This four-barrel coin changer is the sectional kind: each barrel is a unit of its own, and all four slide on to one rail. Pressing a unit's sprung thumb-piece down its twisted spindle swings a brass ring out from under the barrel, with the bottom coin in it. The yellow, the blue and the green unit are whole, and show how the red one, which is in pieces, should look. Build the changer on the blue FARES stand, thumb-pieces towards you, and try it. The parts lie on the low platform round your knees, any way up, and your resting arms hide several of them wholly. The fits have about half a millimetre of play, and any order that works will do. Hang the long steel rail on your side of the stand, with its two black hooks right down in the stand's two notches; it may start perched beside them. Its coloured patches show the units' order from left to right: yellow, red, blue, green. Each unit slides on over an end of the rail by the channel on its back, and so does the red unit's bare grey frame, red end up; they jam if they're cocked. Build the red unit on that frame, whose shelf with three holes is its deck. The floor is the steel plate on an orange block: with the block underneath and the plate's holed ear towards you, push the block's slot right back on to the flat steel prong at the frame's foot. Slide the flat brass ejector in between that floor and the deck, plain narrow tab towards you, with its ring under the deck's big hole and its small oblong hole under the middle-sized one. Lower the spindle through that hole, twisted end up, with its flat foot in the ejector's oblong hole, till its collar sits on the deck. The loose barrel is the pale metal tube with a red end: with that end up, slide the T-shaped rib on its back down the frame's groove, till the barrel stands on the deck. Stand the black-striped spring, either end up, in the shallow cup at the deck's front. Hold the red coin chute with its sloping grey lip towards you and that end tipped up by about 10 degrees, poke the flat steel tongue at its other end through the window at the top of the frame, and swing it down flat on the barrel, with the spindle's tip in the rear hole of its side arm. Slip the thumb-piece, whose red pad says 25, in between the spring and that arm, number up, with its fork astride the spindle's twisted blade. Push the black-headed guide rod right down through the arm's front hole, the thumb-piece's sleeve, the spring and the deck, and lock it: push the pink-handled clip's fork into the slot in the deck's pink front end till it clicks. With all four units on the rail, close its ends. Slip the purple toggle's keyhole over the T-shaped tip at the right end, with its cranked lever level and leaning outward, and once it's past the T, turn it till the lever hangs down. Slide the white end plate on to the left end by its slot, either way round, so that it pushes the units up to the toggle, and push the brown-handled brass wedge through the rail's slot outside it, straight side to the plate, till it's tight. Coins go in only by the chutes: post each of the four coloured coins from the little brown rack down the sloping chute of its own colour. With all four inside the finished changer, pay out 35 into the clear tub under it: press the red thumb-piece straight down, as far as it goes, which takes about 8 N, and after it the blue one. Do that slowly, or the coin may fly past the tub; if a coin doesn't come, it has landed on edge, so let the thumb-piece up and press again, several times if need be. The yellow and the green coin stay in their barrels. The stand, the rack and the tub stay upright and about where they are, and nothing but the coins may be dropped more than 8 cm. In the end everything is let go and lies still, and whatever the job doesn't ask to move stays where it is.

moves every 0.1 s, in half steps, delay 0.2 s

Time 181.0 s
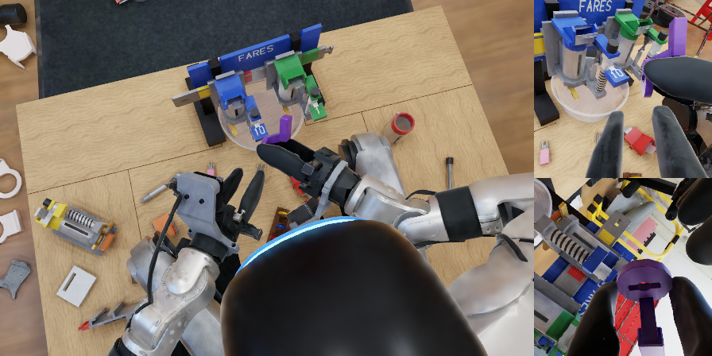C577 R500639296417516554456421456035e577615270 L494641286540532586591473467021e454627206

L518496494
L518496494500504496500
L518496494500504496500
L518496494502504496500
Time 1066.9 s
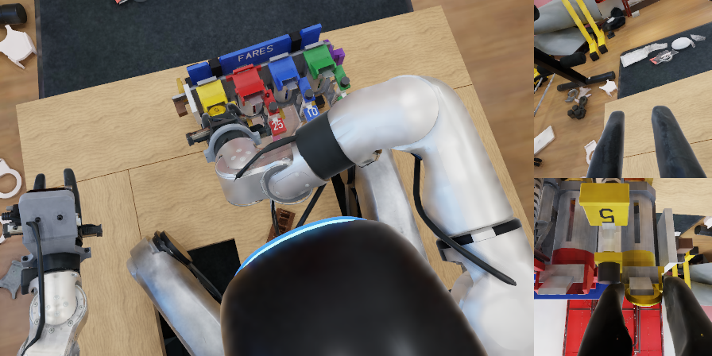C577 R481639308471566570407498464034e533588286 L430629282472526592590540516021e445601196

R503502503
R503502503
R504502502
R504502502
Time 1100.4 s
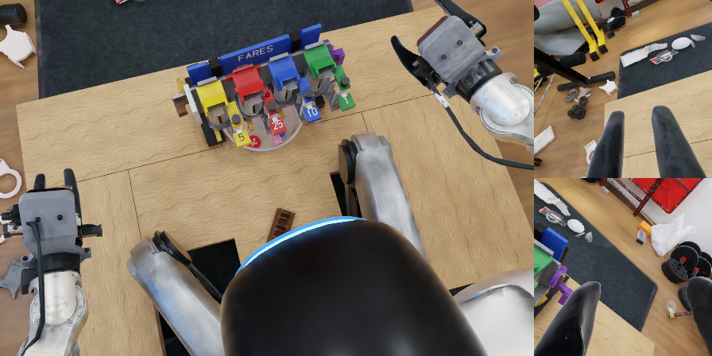C577 R549618332456528585566446552060e588577263 L430629282472526592590540516021e445601196

hold
hold
hold
hold
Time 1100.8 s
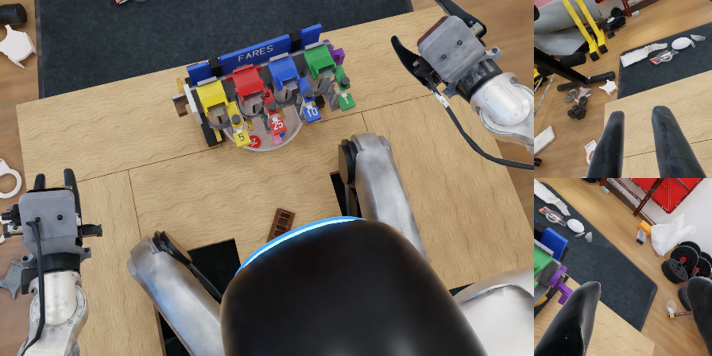C577 R549618332456528585566446552060e588576263 L430629282472526592590540516021e445601196

hold
hold
hold
hold
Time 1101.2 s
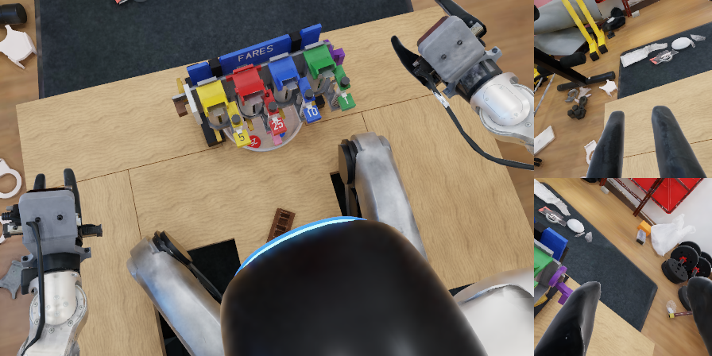C577 R549618332456528585566446552060e588576263 L430629282472526592590540516021e445601196

done
